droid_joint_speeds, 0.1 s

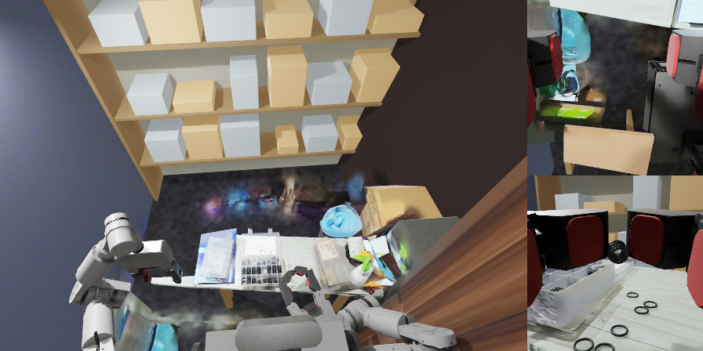R joints -66 107 73 62 3 -134 -6, 403 -110 87, 93 32 18, 32 -95 -2, 2. L joints -148 -62 126 -112 -73 133 -65, 376 428 144, -1 0 -100, -4 -100 0, 106. Camera -47 22 1266, 65 -3 -76, -7 -100 -2

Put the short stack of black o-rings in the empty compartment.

[-0.10, 0.12, 0.85, -0.10, -0.59, 0.33, -0.81, 0.99, 0.00, 0.00, 0.00, 0.00, 0.00, 0.00, 0.00, 0.00]
